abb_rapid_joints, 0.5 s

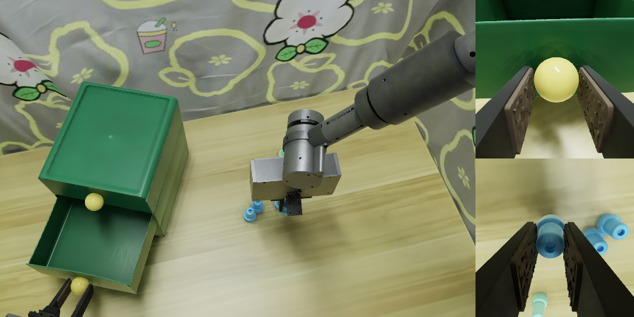R joints 21 96 -41 -78 -44 -33 78, 425 -101 86, -1 -1 -100, 13 99 -1, 17. L joints 127 99 -64 -115 5 6 -5, 333 306 119, 81 -40 -42, -44 -90 0, 31. Camera 132 64 897, 45 -10 -89, -22 -98 0
T_ROB_R: MoveAbsJ [21.5,96.3,-41.4,-78.5,-44.3,-32.9,78.2], vmax, fine, tool0;
T_ROB_R: g_MoveTo 17.5;
T_ROB_L: MoveAbsJ [127.3,99.1,-64.0,-114.5,5.3,5.9,-4.9], vmax, fine, tool0;
T_ROB_L: g_MoveTo 30.8;

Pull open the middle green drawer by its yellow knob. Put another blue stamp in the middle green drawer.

T_ROB_R: MoveAbsJ [28.6,101.7,-35.5,-74.1,-41.4,-36.8,84.4], vmax, fine, tool0;
T_ROB_R: g_MoveTo 3.7;
T_ROB_L: g_MoveTo 20.1;
